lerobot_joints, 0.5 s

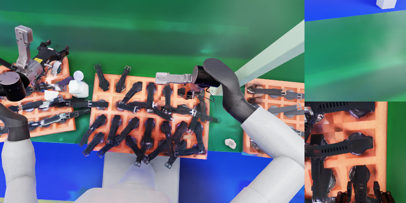R joints 73 48 -91 -91 13 45 62, 425 -199 66, 2 12 -99, 100 -9 1, 40. L joints -13 29 -5 -95 -14 54 -26, 566 314 148, 77 -24 -59, -28 -96 3, 71. Camera 244 -70 1010, 13 1 -99, 3 -100 0
{"right_j1.pos": 72.8, "right_j2.pos": 47.8, "right_j3.pos": -90.9, "right_j4.pos": -91.3, "right_j5.pos": 13.3, "right_j6.pos": 44.8, "right_j7.pos": 61.7, "right_grip.pos": 56, "left_j1.pos": -12.6, "left_j2.pos": 29.3, "left_j3.pos": -4.7, "left_j4.pos": -94.7, "left_j5.pos": -14.5, "left_j6.pos": 53.5, "left_j7.pos": -26.1, "left_grip.pos": 100}

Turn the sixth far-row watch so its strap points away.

{"right_j1.pos": 73.1, "right_j2.pos": 47.1, "right_j3.pos": -93.6, "right_j4.pos": -90.1, "right_j5.pos": 15.7, "right_j6.pos": 43.6, "right_j7.pos": 58.8, "right_grip.pos": 49, "left_j1.pos": -12.6, "left_j2.pos": 29.3, "left_j3.pos": -4.7, "left_j4.pos": -94.7, "left_j5.pos": -14.5, "left_j6.pos": 53.5, "left_j7.pos": -26.1, "left_grip.pos": 100}
